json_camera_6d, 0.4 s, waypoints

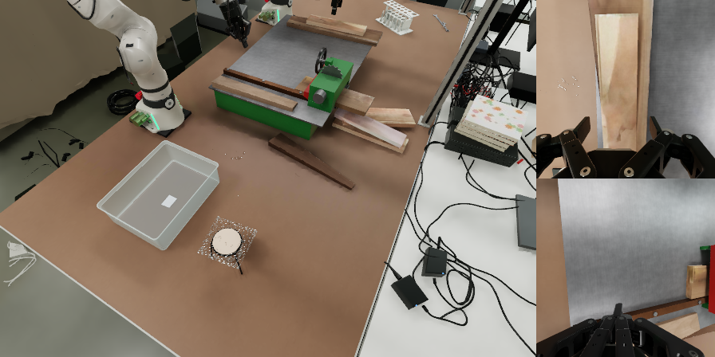R -97 -567 1234, 35 69 63, 80 13 -59, 0. L 334 -825 1436, -2 59 81, -44 72 -54, 87. Camera 868, -1 -60 -80
{"right": {"position": [-0.097, -0.567, 1.234], "rotation": [0.492, -0.708, 0.506, 0.797, 0.132, -0.590], "gripper": 0.000}, "left": {"position": [0.334, -0.825, 1.436], "rotation": [0.899, 0.364, -0.242, -0.437, 0.722, -0.537], "gripper": 0.087}}

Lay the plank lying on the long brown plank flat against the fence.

{"right": {"position": [-0.136, -0.588, 1.231], "rotation": [0.476, -0.706, 0.524, 0.834, 0.175, -0.523], "gripper": 0.000}, "left": {"position": [0.340, -0.822, 1.430], "rotation": [0.907, 0.334, -0.258, -0.422, 0.728, -0.541], "gripper": 0.088}}
